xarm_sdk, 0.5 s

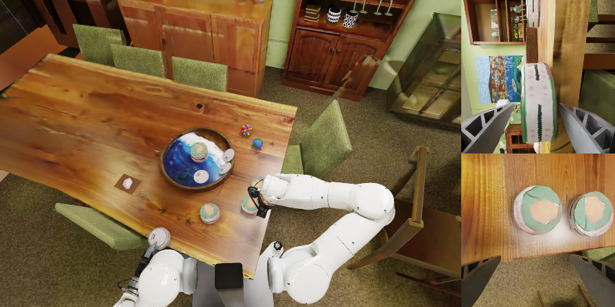R 344 -145 129, 19 5 -98, 91 -39 15, 81. L 194 368 16, 95 -31 -3, -3 1 -100, 53. Camera -117 -8 1259, 56 1 -83, -1 -100 -2
right.set_servo_cartesian([343.5, -144.7, 129.0, 171.0, -6.9, 68.1])
right.set_gripper_position(850)
left.set_servo_cartesian([194.5, 368.4, 15.7, -92.0, -0.2, -108.4])
left.set_gripper_position(550)

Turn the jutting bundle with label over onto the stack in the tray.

left.set_servo_cartesian([196.7, 367.6, 15.7, -91.9, -0.2, -108.4])
left.set_gripper_position(0)
